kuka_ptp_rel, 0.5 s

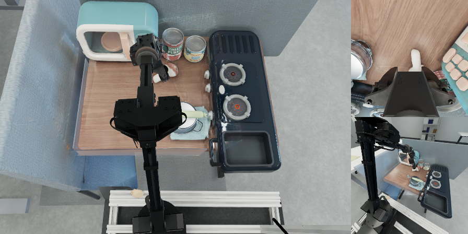R joints 4 27 -4 -11 58 -108, 413 0 74, 13 -20 -97, 89 45 3, 45. Camera -3 -3 732, 38 -5 -92, -1 -100 5

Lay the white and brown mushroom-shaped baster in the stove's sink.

PTP_REL {A1 1.16, A2 2.93, A3 -2.25, A4 -1.24, A5 -0.45, A6 -0.83}
GRIP(45.6)
